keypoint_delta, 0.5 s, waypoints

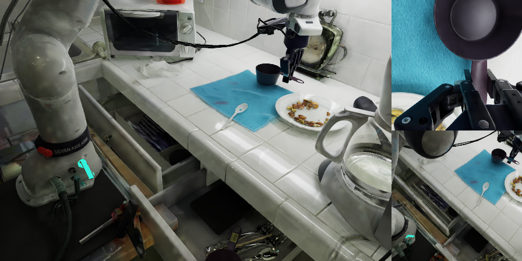R 315 441 886, -1 100 0, 63 1 78, 22. Camera 691, 0 60 80, 100 -1 0

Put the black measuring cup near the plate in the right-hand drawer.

R498447498516500516487499482
